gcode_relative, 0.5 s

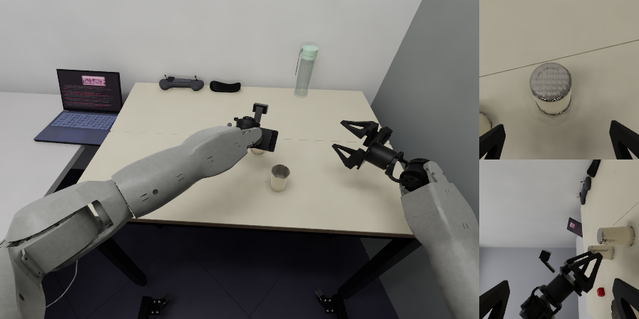R 681 -233 191, 71 71 0, 0 -1 -100, 89. L 762 -2 101, 66 -22 -72, -31 -95 0, 89. Camera 162 59 647, 68 0 -73, 0 -100 0

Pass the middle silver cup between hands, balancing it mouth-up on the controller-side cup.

T1 G91 G1 X0.0 Y0.0 Z0.0 A0.0 B0.0 C0.0 S90.0
T2 G91 G1 X2.8 Y3.3 Z-0.6 A0.5 B-0.3 C0.2 S89.9
